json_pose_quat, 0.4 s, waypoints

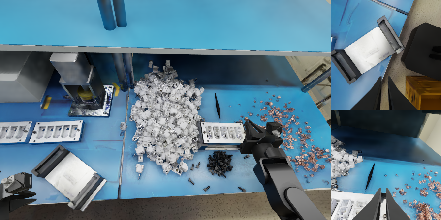R 627 -396 113, 96 -7 -26, -3 -99 15, 7. L 452 205 133, 11 -32 -94, -94 -34 0, 9. Camera 432 -68 553, 50 -10 -86, -7 -99 8
{"right": {"position": [0.627, -0.396, 0.113], "rotation": [0.072, 0.794, 0.033, 0.603], "gripper": 0.007}, "left": {"position": [0.452, 0.205, 0.133], "rotation": [0.101, 0.808, -0.564, 0.141], "gripper": 0.009}}

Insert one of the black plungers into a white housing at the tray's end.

{"right": {"position": [0.625, -0.393, 0.108], "rotation": [0.073, 0.792, 0.033, 0.606], "gripper": 0.002}, "left": {"rotation": [0.101, 0.808, -0.563, 0.141]}}
